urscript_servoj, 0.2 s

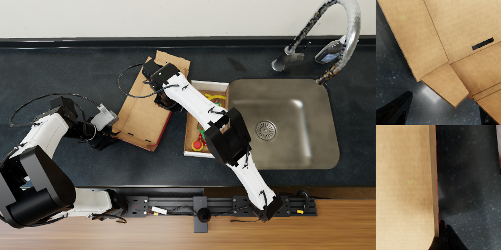R joints 41 143 128 -74 0 62, 368 68 29, 1 1 -100, -37 -93 -1, 2. L joints 26 98 54 -50 21 75, 258 307 25, 9 -35 -93, -76 -63 17, 66. Camera 90 1 780, 26 1 -96, 0 -100 -1
servoj([0.7200, 2.4942, 2.2290, -1.2877, 0.0027, 1.0879]) # right
rq_move(249) # right
servoj([0.4528, 1.7132, 0.9406, -0.8701, 0.3670, 1.3126]) # left
rq_move(81) # left

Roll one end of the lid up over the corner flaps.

rq_move(255) # right
servoj([0.4362, 1.7177, 0.9643, -0.8725, 0.3258, 1.3169]) # left
rq_move(80) # left
